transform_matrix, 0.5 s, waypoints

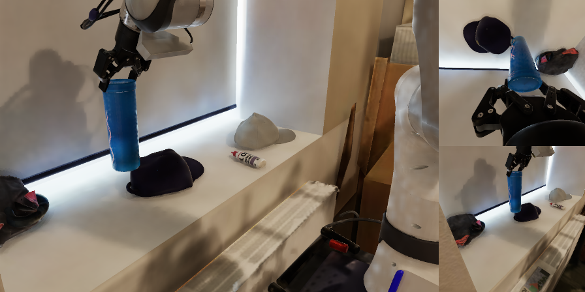R 674 65 309, 50 3 -87, -2 100 2, 79. Camera -60 630 497, 57 -74 -35, -80 -60 0
matrix: -0.866 -0.025 0.499 0.674 -0.009 0.999 0.034 0.065 -0.499 0.024 -0.866 0.309; gripper: 0.079

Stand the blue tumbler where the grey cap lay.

matrix: -0.846 -0.104 0.524 0.649 -0.088 0.995 0.055 0.198 -0.527 0.000 -0.850 0.240; gripper: 0.038
